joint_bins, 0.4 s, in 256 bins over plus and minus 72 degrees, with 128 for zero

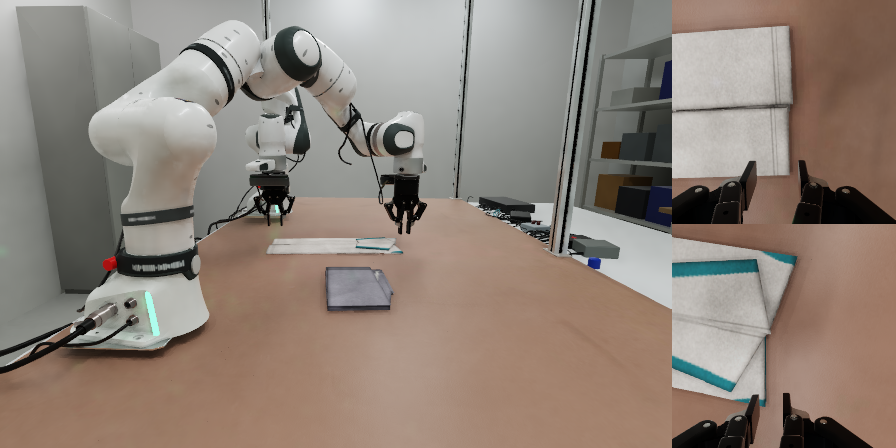R joints 59 49 -17 -78 16 124 -65, 502 4 70, -1 -1 -100, 97 24 -1, 25. L joints -82 8 1 -147 2 155 6, 78 87 73, 0 0 -100, -100 -4 0, 39. Camera 331 -1159 340, -4 98 -21, 100 4 0

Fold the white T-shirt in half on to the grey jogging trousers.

129 130 129 125 129 132 129 69 127 135 128 130 129 134 125 113
